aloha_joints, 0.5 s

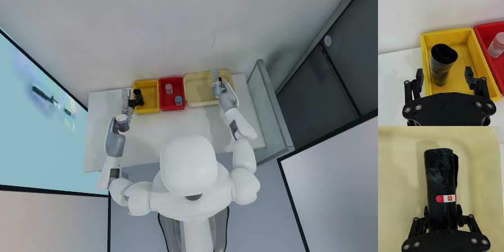R joints 71 15 -63 -33 66 57 -26, 699 -281 55, 51 -25 -83, 3 -95 31, 42. L joints -30 43 20 -97 -55 46 14, 619 303 185, 88 -12 -45, -13 -99 0, 66. Camera -38 6 1242, 37 -3 -93, -10 -99 -1
[-0.531, 0.756, 0.348, -1.695, -0.963, 0.795, 0.236, 0.94, 1.248, 0.260, -1.106, -0.578, 1.157, 0.988, -0.449, 0.59]

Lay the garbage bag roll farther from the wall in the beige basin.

[-0.531, 0.756, 0.348, -1.695, -0.963, 0.795, 0.236, 0.95, 1.240, 0.249, -1.117, -0.554, 1.144, 0.964, -0.433, 0.00]
